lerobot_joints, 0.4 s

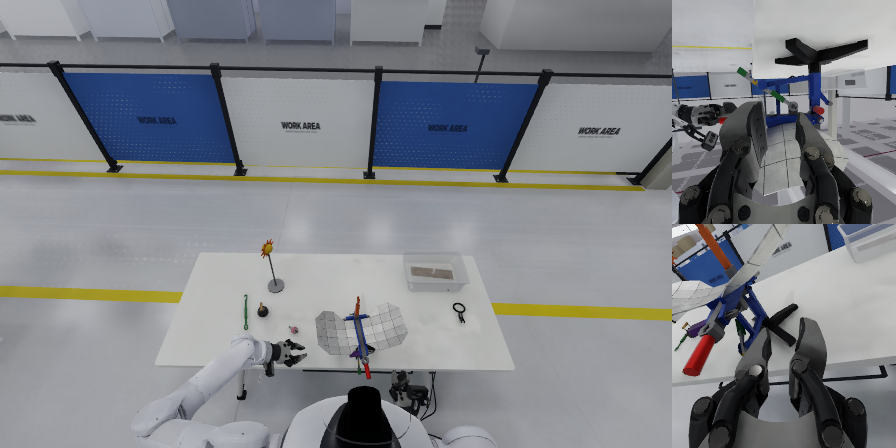R joints -101 -43 38 -112 -30 27 -54, 309 -172 151, 99 14 2, 14 -91 -40, 27. L joints 54 -27 -33 -94 -124 40 -2, 386 179 116, 24 -79 -57, 97 26 4, 27. Camera -101 44 1323, 70 2 -71, 3 -100 0
{"right_j1.pos": -101.3, "right_j2.pos": -43.4, "right_j3.pos": 37.9, "right_j4.pos": -112.2, "right_j5.pos": -30.4, "right_j6.pos": 27.0, "right_j7.pos": -53.7, "right_grip.pos": 23, "left_j1.pos": 53.6, "left_j2.pos": -26.7, "left_j3.pos": -33.1, "left_j4.pos": -93.9, "left_j5.pos": -123.6, "left_j6.pos": 39.8, "left_j7.pos": -2.1, "left_grip.pos": 23}

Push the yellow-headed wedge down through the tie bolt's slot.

{"right_j1.pos": -101.2, "right_j2.pos": -43.9, "right_j3.pos": 38.2, "right_j4.pos": -111.3, "right_j5.pos": -30.4, "right_j6.pos": 27.1, "right_j7.pos": -54.2, "right_grip.pos": 23, "left_j1.pos": 46.8, "left_j2.pos": -28.6, "left_j3.pos": -31.0, "left_j4.pos": -81.7, "left_j5.pos": -118.1, "left_j6.pos": 52.5, "left_j7.pos": 3.9, "left_grip.pos": 23}
